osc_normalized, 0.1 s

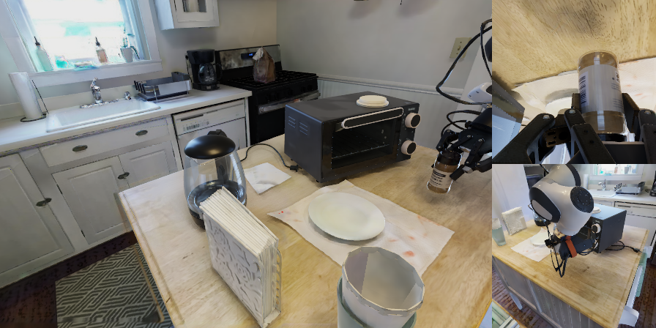R 397 -198 101, 29 61 -74, -90 43 -1, 44. Camera 297 484 422, 70 -53 -48, -62 -78 -6

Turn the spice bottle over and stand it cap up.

[0.001, 0.003, -0.035, -0.008, 0.001, 0.001, 0.93]
